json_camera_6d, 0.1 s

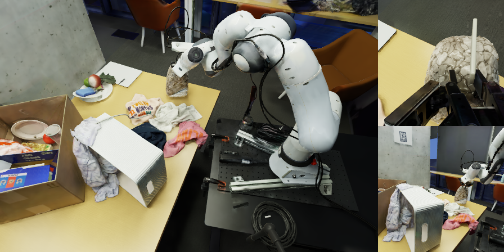R -57 -356 1241, -26 -12 96, 97 -6 26, 28. Camera 980, 0 -61 -79
{"arm": {"position": [-0.057, -0.356, 1.241], "rotation": [-0.023, -0.992, -0.128, 0.965, -0.055, 0.255], "gripper": 0.028}}

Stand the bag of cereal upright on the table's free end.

{"arm": {"position": [-0.054, -0.355, 1.243], "rotation": [-0.018, -0.992, -0.128, 0.967, -0.050, 0.251], "gripper": 0.035}}
